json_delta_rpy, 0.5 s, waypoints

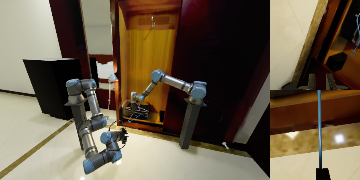R 296 28 340, 2 -2 -100, -39 -92 1, 3. L -234 100 444, 67 -42 -61, 71 15 69, 18. Camera -946 57 1168, 93 -3 -35, -3 -100 2

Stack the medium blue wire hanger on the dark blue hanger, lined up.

{"right": {"position": {"x": 71.4, "y": -14.8, "z": 0.1}, "rotation": {"roll": -0.2, "pitch": 0.9, "yaw": 36.9}, "grip": 0.00}, "left": {"rotation": {"roll": -0.1, "pitch": 0.0, "yaw": 0.0}}}
